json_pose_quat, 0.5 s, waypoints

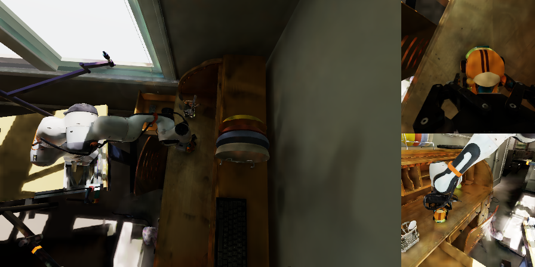R 677 -27 37, -1 0 -100, 94 34 -1, 84. Camera 739 -320 1270, 3 28 -96, 99 -13 0
{"arm": {"position": [0.677, -0.027, 0.037], "rotation": [0.005, -0.575, -0.818, 0.003], "gripper": 0.084}}

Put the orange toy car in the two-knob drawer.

{"arm": {"position": [0.682, -0.027, 0.039], "rotation": [0.001, -0.574, -0.819, 0.003]}}
